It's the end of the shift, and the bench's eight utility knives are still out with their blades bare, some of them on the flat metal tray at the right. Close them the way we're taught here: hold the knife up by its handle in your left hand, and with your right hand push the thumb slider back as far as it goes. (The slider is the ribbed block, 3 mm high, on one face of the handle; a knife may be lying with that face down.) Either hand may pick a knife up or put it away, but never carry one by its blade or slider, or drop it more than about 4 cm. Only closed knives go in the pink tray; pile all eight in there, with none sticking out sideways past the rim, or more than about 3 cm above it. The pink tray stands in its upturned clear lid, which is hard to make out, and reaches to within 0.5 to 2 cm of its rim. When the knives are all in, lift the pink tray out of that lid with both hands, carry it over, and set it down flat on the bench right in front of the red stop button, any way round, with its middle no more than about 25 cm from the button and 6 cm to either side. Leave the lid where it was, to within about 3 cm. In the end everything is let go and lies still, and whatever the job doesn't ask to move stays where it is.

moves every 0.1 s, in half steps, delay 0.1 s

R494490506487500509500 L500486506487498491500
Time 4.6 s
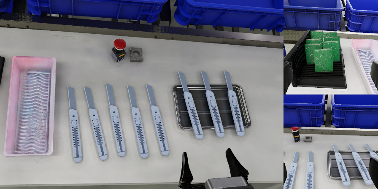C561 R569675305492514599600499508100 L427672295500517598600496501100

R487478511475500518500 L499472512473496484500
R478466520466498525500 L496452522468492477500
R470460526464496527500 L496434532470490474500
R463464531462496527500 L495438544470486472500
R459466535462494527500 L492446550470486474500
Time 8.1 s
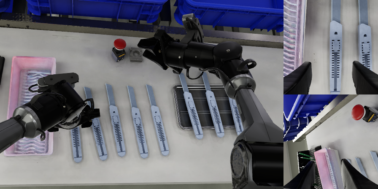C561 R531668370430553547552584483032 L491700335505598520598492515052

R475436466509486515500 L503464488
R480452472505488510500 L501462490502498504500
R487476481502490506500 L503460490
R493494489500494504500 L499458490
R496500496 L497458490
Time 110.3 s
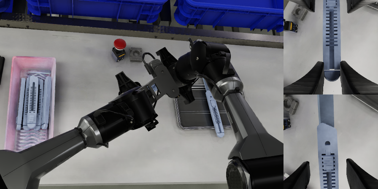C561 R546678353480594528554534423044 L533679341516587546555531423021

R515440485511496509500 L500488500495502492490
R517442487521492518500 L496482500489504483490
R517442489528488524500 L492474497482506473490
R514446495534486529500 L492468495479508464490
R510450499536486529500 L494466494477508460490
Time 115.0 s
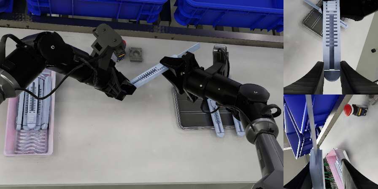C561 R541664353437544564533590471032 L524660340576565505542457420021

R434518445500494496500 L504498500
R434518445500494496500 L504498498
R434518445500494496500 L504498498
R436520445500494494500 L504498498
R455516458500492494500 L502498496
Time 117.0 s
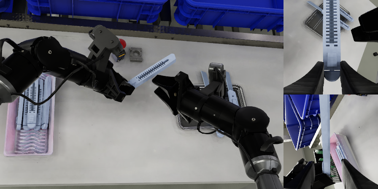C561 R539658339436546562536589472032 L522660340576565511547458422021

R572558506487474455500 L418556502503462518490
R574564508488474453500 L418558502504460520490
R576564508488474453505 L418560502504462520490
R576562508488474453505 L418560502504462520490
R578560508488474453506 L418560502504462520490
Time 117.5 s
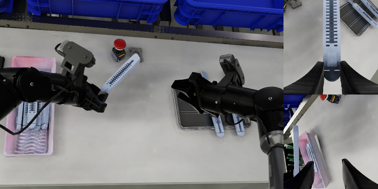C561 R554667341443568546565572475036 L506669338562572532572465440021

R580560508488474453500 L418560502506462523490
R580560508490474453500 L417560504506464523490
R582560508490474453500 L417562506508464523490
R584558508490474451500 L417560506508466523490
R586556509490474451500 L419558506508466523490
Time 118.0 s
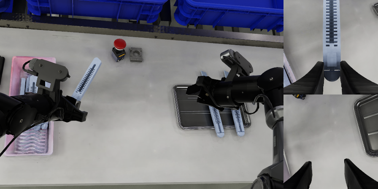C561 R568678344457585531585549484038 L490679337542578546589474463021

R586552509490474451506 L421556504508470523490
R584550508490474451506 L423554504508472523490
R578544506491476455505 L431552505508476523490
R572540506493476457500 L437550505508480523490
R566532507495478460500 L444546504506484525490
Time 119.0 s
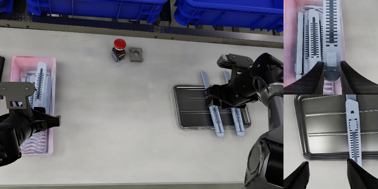C561 R586692347484598512599516501045 L470690336513579560599484499021

R539506509504488474500 L460536503500498526490
R539504511504488476500 L460536503500500526490
R539504511504488476500 L458538503500498528490
R535500509506490478500 L462536503500502528490
R535498509506490476500 L462536503500502528490
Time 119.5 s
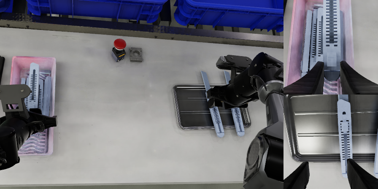C561 R589694347489599510599511504045 L467691336510579561599485504021

R537500509504488476500 L460536503500502528490
R536500507504488476500 L458536501498500528490
R532498506504490480500 L462532503498502528490
R527494508505492482500 L466528503500504528490
R525492508507492483500 L468528504500506526490
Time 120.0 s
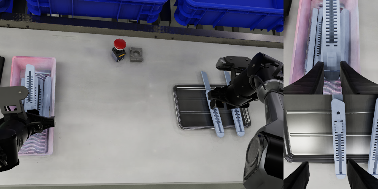C561 R591696347492599509600507506045 L466693336507579561599486507021

R525490508507492483500 L470528504500506526490
R526490506505492482500 L470526504498508526490
R520492504505492486500 L472526504498508526490
R514492501503496490500 L476520504500508524490
R508494501502498494500 L479510506503506518490
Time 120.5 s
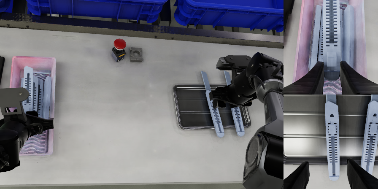C561 R593695348498599511600501509045 L464696335503580560600492506021

R504496498 L487502507503504512490
L494498506
L496498504
hold
hold
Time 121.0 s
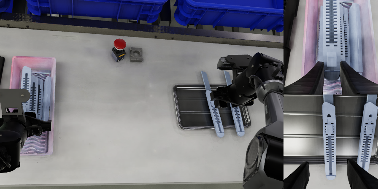C561 R594694348499599511599500510045 L462696336500580560600497504021

hold
R501514508 L500516502
R501528516 L500534502
R502546526 L500550500
R501558534 L502556498
R501564534498502500496 L504538498
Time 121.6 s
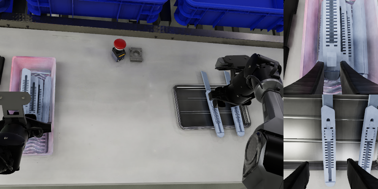C561 R594700351499599511599500510045 L462703336499579561600498504021

R501564534 L502518498
R502566524500502500495 L498504498
R503568518 L496500496
R501544510 L494502496
R500524504 L496500498
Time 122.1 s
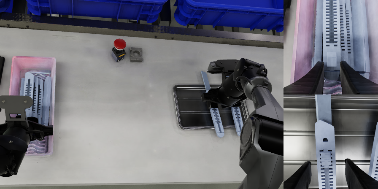C561 R595713355500599510600499509040 L463705336500580561600497503021

R498508502 L496500498500498500514
R498504502 L496500498500498500511
R498504500 L496500498500498500509
R498504500
R498504500
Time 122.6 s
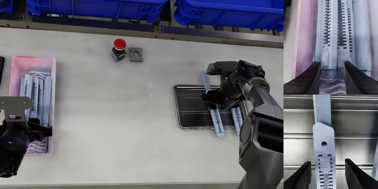C561 R595714355500599511600499509040 L462706336500580560600497504030

hold
L510474503500502500500
L518450501502506502500
L548450504502516506500
L572460506501524508500
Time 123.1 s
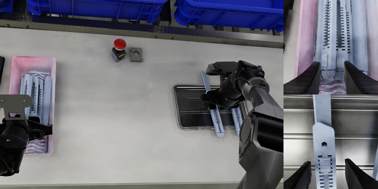C561 R595714355500599510600499509040 L464701336500580561600499502030

L588474507501528508505
L594480505501530508505
R500500500500500500460 L594486505501530508505
R500500500500500500460 L596486505501532510500
R500500500500500500475 L598484506501532508500
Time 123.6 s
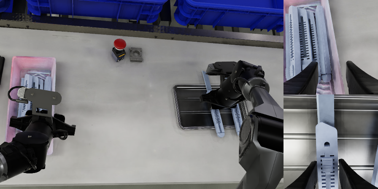C561 R595714355500599510600499509023 L481696337505579561599505485037

R500500500500500500478 L598482504501532508500
R494470500500502500478 L594482503501532508500
R490440499500504502478 L592480503502530506500
R490434499 L574484504502526504500
R466438503504518506490 L578480504504526504506
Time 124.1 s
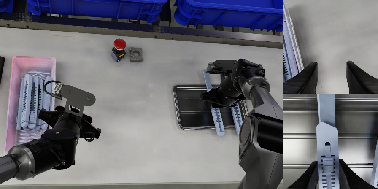C561 R594709355499599510600500508023 L497695337510580559594512468037

R441454506505532510490 L588478503504530504506
R423462506507544515490 L600474504504534504505
R415466506507546517490 L606470504504536502500
R413470503505548516490 L604468504506534502500
R417470504507550517490 L602466504506534502500
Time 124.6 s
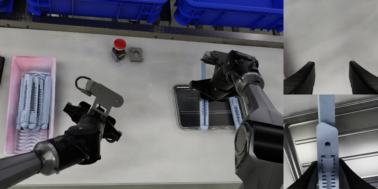C561 R580703356495599514598508482023 L512693338514581557587518453043

R419470506507548517490 L594466501506532500500
R421470508509548517490 L588466503506530500500
R429472511509544515490 L582464502506526496505
R435474511509540513490 L578464502506526496505
R443476512507534511490 L572462502506524494500
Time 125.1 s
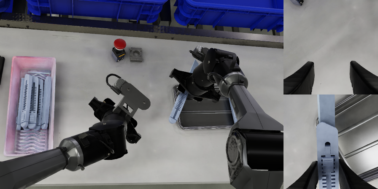C561 R565700357491598518588516455023 L523693338516582555579523443046

R451476512507530511490 L568460503507522492500
R469480510508520507490 L554462502507518490500
R475478512510518505490 L552460502509516491500
R475478512510516505490 L552460502509516489500
R479482510508514505490 L550458502509516489500
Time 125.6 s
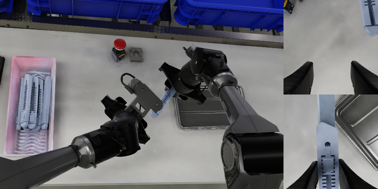C561 R556698357489597521578522441023 L529693338517583553574525437048

R483484511506512502490 L548458504509516489500
R485484511506510502490 L546456504509514489500
R485482511508510503490 L548456504509514487500
R491482511508506501490 L544458501509514487500
R491482513508506501490 L540458501509512487500
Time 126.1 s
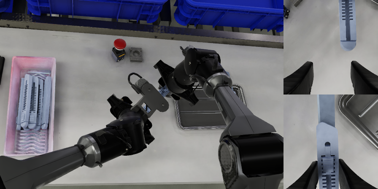C561 R551697357488597523571524434023 L533693338517584552571526434048

R491482513508506501490 L536458503509510487500
R491482513508506501490 L534456503509510485500
R495482514508504499490 L534456503509510485500
R499482514508502499490 L534456503509510485500
R503482514508500499490 L532460502507510487500
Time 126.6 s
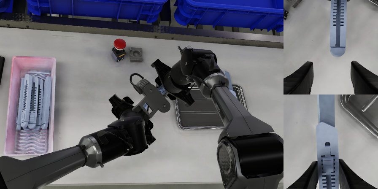C561 R550697357488597523568524431023 L534693337518584552570526434048

R503482514508500499490 L524464504507508488500
R503482514508498499490 L516474503505504492500
R503482514508498499490 L508488501
R503484514508498499490 L502496500
R503490510506500498490
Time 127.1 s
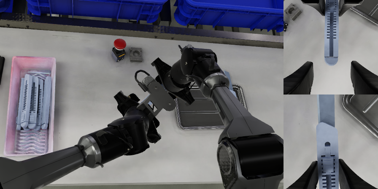C561 R550695358489596525568526431023 L537688338524581554569525432048

R502496506
hold
hold
hold
L503514514498500502500
L508526527496498504500
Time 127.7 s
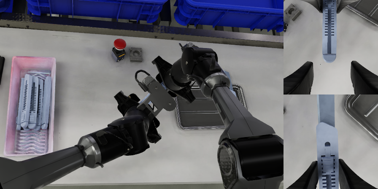C561 R550695359489596526568526432023 L537687338525581554569524432048

L511538537494498506492
L507552541491498509492
L498542526491498509500
L493528513493498508500
L492514505496498506500
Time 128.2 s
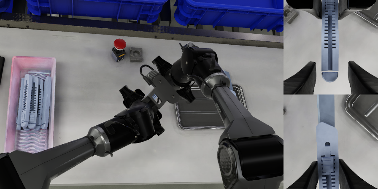C561 R550695359489596526568526432023 L540693344523583551569524431041

L494508502
L494508502
L494508502
L494508502
L496506502
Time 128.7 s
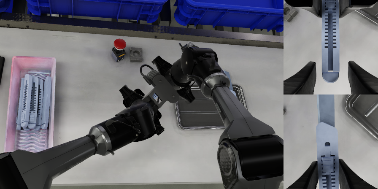C561 R550695359489596526568526432023 L540694344522584551568524431041

L498502502500500500460
L498500500500500500460
L500500500500500500474
L500500500500500500480
L500500500500500500480
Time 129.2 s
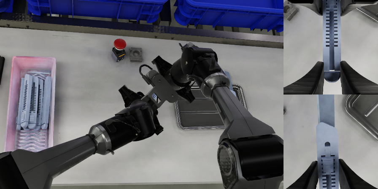C561 R550695359489596526568526432023 L539694344521584550569524431021

L500500500500500500480
hold
hold
R500500500500500500522
R500500500500500500522
R500500500500500500518
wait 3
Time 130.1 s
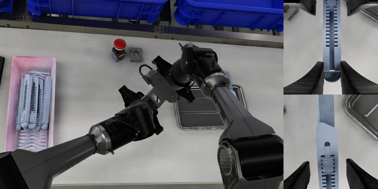C561 R550695359489596526568527432043 L539694344521584550569524431021

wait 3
R505472490
R508444481500498502500
R508448481
R514452471497496514500 L498488500495504492490
R517458461494494528500 L498476500491508483490
R515458459497492540500 L496458502486514475490
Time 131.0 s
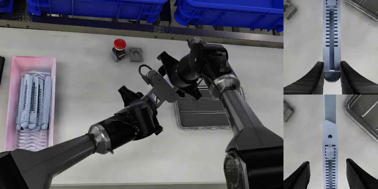C561 R552685356486595529568530433043 L539695344522585548568522430021

R507460460501492544500 L500440504485516467490
R502460468509492545500 L502432502483518463490
R500458476513492545500 L506432500483520461490
R499454484519494544500 L506434498481520458490
R499450490523494542500 L508434497481518458490
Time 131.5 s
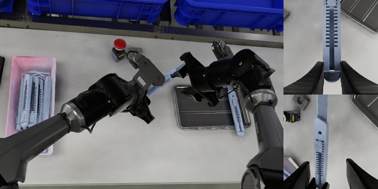C561 R557674351460584536559554440043 L535684345544584531562497421021

R498448496527496540500 L510432497479518456490
R498446502531498539500 L510432495477518456490
R499442508533500537487 L511430493477518456490
R501438510535502537487 L511424493477518456490
R507436513538504533493 L513420491477518454490
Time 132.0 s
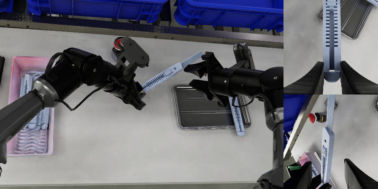C561 R560665352448567553549574454035 L533675346563576515550475417021

R509434515540506531500 L513420489475518454490
R501452512528502526500 L517444489479512464490
R491470509516500521500 L519464487484506475490
R488484505507498519500 L523476486489504483490
R486490503503498518500 L523478484491502485490
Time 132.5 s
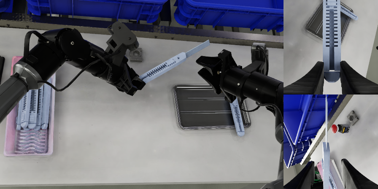C561 R564657353446552566542585468032 L531666347575566504539461416021

R486490503501498518500 L523478484489502485490
R486490503501498518500 L521480486489502485490
R488492503501498516500 L521480486491502485490
R490496501501498512500 L517484489493502489490
R494500502499498508500 L511488493497500492490
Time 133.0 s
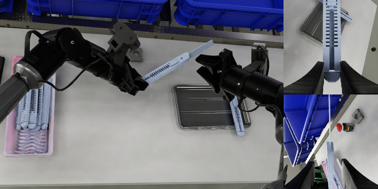C561 R563656353443548567537587469032 L533665346577563502537457417021

L506494496
L502498496
hold
hold
L500496502
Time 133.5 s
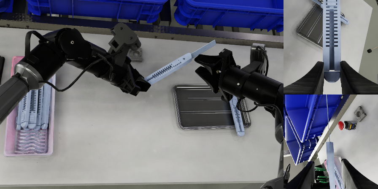C561 R562656354441547566535588469032 L534665345579561500536455418021

L500494500
L500494500
L500496500
hold
hold
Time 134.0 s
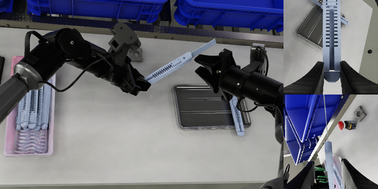C561 R562656353441547566535588469032 L534664345579561501536455418021

hold
R492520521502498496500
R483540541502498494500
R485540541505498492500
R478536548504500494500
R474530556504500494500
R485524537
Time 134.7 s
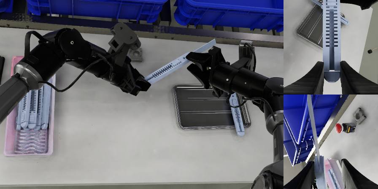C561 R559663360441547565536588469032 L534664345579561501536455418021

R499516510
R511508489
R516510479
R514506481
R507502487 L498496504
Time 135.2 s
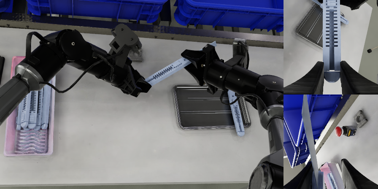C561 R558666362441546566536588471032 L534664344579561500535455418021

R480506474 L495496508
R455512460 L495496508
R434518449 L495496508
R424520446 L497496508
R424520446500496496500 L500496506
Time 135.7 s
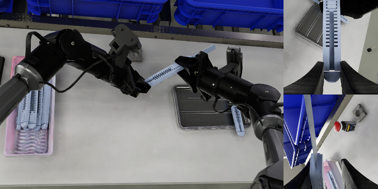C561 R551668357443547568535588469032 L533665345579562500535455418021

R420522442500494496500 L502494502
R418524440500494496500 L504496500
R418526440500492496500 L504496500
R441520455500492494500 L504496500
R466514469500492494500 L504496498
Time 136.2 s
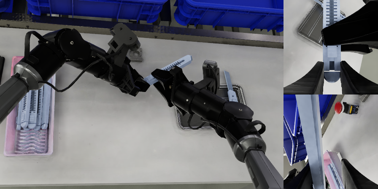C561 R539670349444546569534589469032 L533665345579562501536456418021

R485510481498492494500 L502498498
R491510483498490494500 L502498498
R491508483498490494500
R491508483498490494500 L502498498
R489496483498488494500
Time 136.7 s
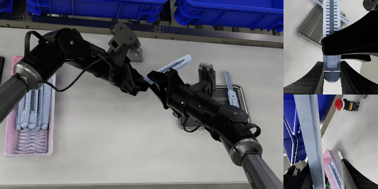C561 R537670348444546569534589468032 L533664345579562501536456418021

R489484485500488494500
R494472467500488494500
R500464450500488494500
R518466453500488494500 L498508498
R535476465500490494500 L498510496
